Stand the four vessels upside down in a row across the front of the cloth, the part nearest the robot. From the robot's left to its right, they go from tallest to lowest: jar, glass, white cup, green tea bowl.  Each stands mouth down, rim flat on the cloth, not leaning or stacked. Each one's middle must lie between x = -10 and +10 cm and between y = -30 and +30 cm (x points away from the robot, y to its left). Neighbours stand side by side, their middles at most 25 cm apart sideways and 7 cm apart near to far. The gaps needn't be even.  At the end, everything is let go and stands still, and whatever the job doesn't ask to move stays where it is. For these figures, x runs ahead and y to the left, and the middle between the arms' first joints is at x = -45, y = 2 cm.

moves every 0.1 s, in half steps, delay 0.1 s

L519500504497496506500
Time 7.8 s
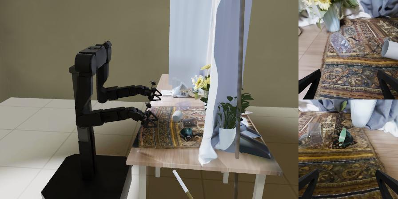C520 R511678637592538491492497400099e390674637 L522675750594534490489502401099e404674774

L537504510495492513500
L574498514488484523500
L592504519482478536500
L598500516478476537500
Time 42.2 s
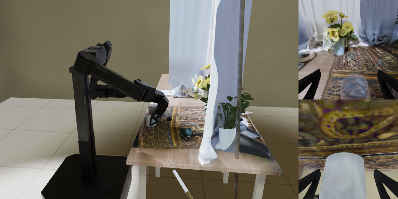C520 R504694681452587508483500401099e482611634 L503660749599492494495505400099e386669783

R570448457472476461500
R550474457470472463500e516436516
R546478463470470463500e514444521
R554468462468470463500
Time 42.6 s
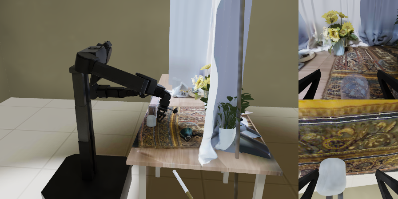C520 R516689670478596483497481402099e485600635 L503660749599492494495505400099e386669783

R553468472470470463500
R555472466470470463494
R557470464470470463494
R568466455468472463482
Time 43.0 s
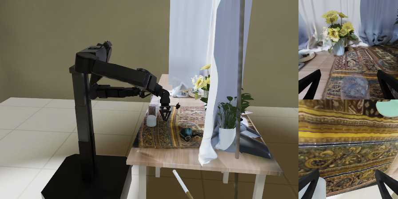C520 R526687663504593463507463408095e487596638 L503660749599492494495505400099e386669783

R573466452468472463486e500498496
R579464446472474467469e496508482
R568478439481484474478
R566486423479490476475
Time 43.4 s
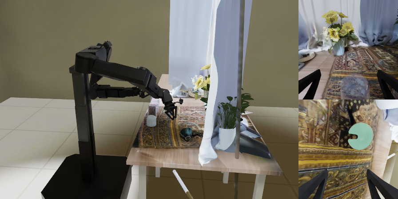C520 R541680655537578450513442419060e487595638 L503660749599492494495505400099e386669783

R563486425480492480490
R547488447486496485494e491526473
R528494459493500491500e489530467
R503510474504506500500
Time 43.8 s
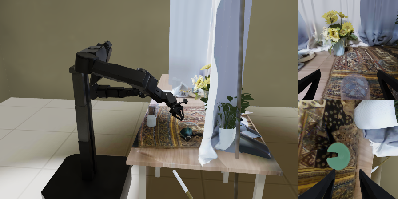C520 R552677645551566445512431429041e486597635 L503660749599492494495505400099e386669783

R503500486
R506492495
R508492495
R508492497
R506492495
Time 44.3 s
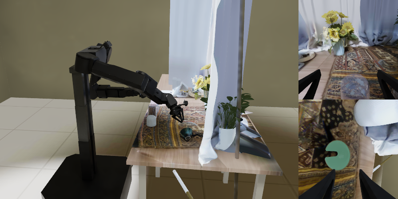C520 R552679643550567445511432428041e485599633 L503660749599492494495505400099e386669783

R506492497
R504494498
R504494498
R502496498
hold
R524526475500506500500
R545554451500512500500
R542564439498516498500
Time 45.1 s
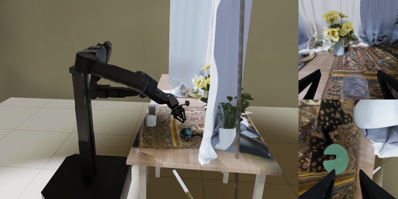C520 R558680638549566444509432427041e485602634 L503660749599492494495505400099e386669783

R525566455498510500500e489572531
R517542474e490550519
R510526483502506500500
R504514496
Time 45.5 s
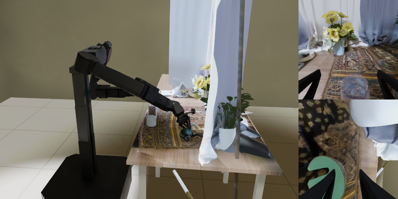C520 R562689631547566441506431428041e483611638 L503660749599492494495505400099e386669783

R497510508
R494514517
R492514519
R492514517502498504460
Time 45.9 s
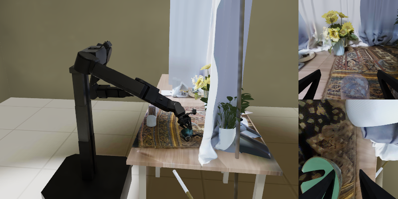C520 R563688629547565440504431428041e483611639 L503660749599492494495505400099e386669783

R494514519502498504460
R495512515500498502473
R497508512500498502494
R496506502500500502494
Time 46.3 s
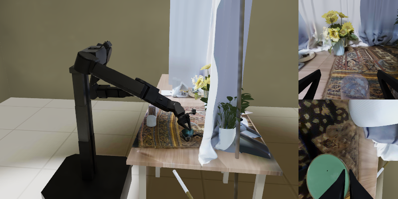C520 R563689631547566441506431427007e483612639 L503660749599492494495505400099e386669783

R496506498500500500495
R496466498
R496426498
R506430501
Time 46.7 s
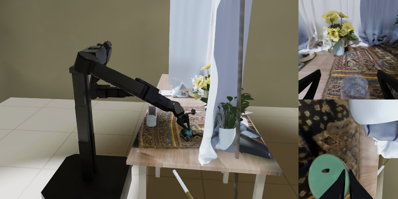C520 R559689632543569441507433426006e484610638 L503660749599492494495505400099e386669783

R524438496497494492495
R518464496497498494495
R512476497
R514476497
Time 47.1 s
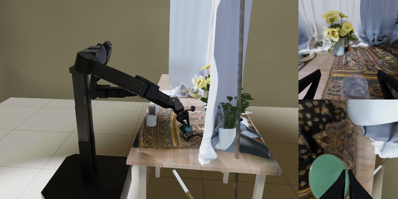C520 R560684632545568442507432427006e484606634 L503660749599492494495505400099e386669783

R514476497
R512476497
R510480497
R506490495
R501498494
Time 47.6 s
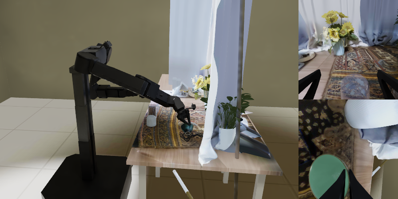C520 R562681632546567442506432427006e484605634 L503660749599492494495505400099e386669783

R499500494
hold
hold
hold
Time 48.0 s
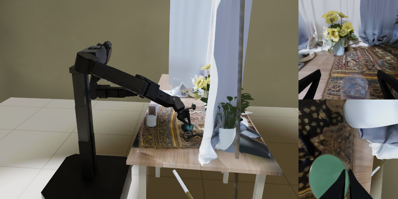C520 R562681632546567442506432427006e484605634 L503660749599492494495505400099e386669783

hold
R496494502494494499495
R490490505486488497495
R479482514474478497495 L503500492501504510500
R472474523465468494495 L506498481500510516500
R467474532461462496495e493494471 L510484461499518526500
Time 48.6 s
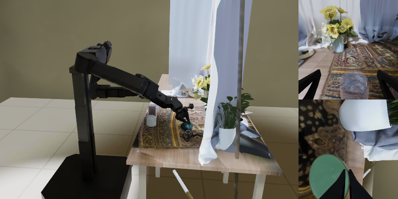C520 R560677631555555437510421439006e484603632 L503662748600498493493504400099e387669783

R463478530462464498495e491500469 L516480444498524536500
R456492521468470499495 L519466434494526537500
R456490525462466498495 L519468434494528537500
R463478528459464496495e496490484 L519470434496528537500
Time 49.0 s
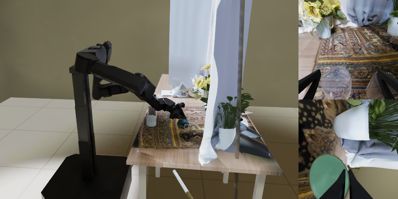C520 R554671635573533440517406469006e483602628 L506663738593529478478497403099e397671785

R468470525459464494495e488498465 L518474438498526538500
R461482512465472496495 L519474434496526539500
R459486514465470496495 L521476431496526539500
R458488524462468498495 L523480427494526541500
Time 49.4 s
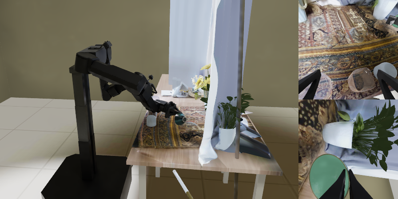C520 R548663641590508456513401508006e481600621 L508659724570558459461484409099e419671782

R458486520464470498495 L524488421495526545500
R456488519463470496495e475504450 L526492417495526545500
R456488519463470496495e475504450 L525492415495526545500
R452496521465472496495 L527496411497524547500e650428509
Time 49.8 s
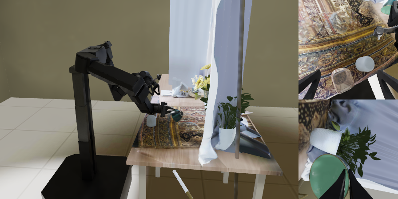C520 R541658645597493479502409541006e477599613 L511657710539575447453467418099e443665776

R449498529465468496495 L527496407497526549500e664398531
R441510536464468498495e474510460 L536500420512528541500
R439512528463470496495e469514457 L543502411507522546500
R431524531466472498495 L532502382503524548500e611406426
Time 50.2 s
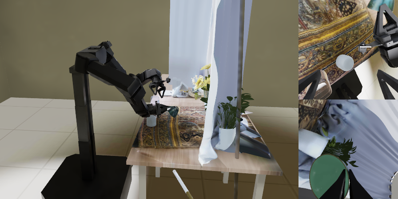C520 R531656651598483506483426565006e473599606 L515654690501579439453447430099e470649772

R420540542464470500495 L537500375504520542500e599406403
R420544546468470501495e475532474 L537500394504516536500
R425544534474476503495e471534473 L533504408504514534500
R446530520484486502495 L520508440503508528500e540434440
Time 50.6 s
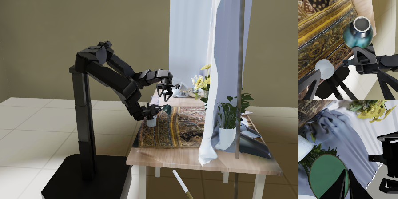C520 R518662658594485531466446577006e469601601 L521651668472575440458434437099e485634758

R464516520492492503495 L517514466506504517500
R478512516498494502495e485520490 L511508491505502506500
R485510512e485520490 L504510496
R492508499504504504495 L495502492
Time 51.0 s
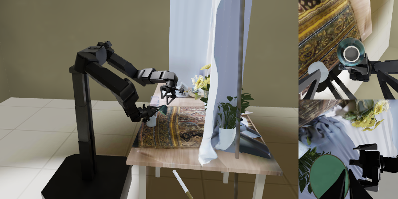C520 R514663661592486536462449577006e467603599 L524652665467575442462433436099e489627752

R494508503 L493502491
R493506507 L493502493
R493508507 L493502493
R492508505 L495502494
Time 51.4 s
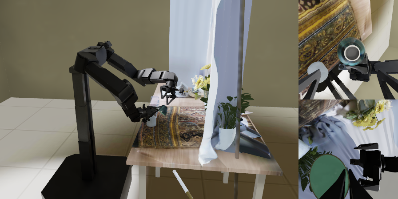C520 R514663661592487536463449578006e466604598 L523652664467575442461433436099e489627751

R496506502 L498502496
hold
hold
hold
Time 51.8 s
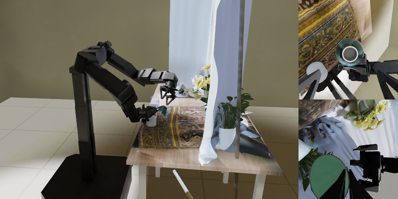C520 R514664661593487535463448577006e466605598 L523653664466574443462433436099e489627750

hold
L487526475502500498500
L475554450503500494500
L466564445
L466566459e496504476
L486548483e508486495
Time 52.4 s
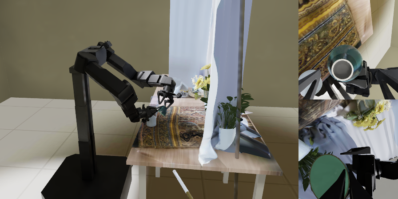C520 R514664661593487535463448577006e466605598 L518660654467575442460434437099e487629745

L498532500506500499500
L511508507
L511502509
L509500509
